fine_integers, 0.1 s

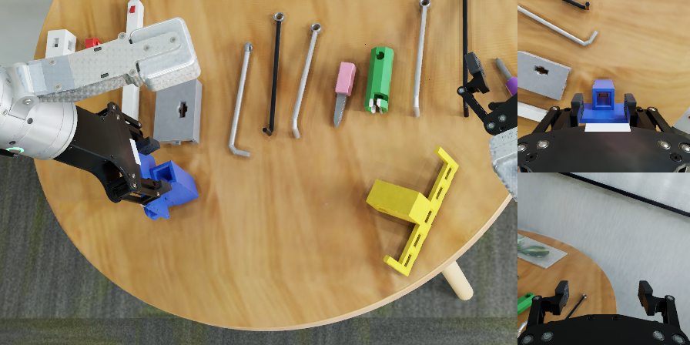R 585 -224 141, 95 29 -9, 30 -91 29, 70. L 504 113 93, 7 -16 -98, -92 -40 0, 39. Camera 309 -208 715, 28 31 -91, 10 -95 -29
58464,-22398,14126,-22159,-6748,-21200,6960,50369,11252,9321,25402,-16582,2244,3891

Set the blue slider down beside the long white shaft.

58464,-22398,14126,-22159,-6748,-21200,6960,50390,11058,8813,25385,-16589,2241,3837
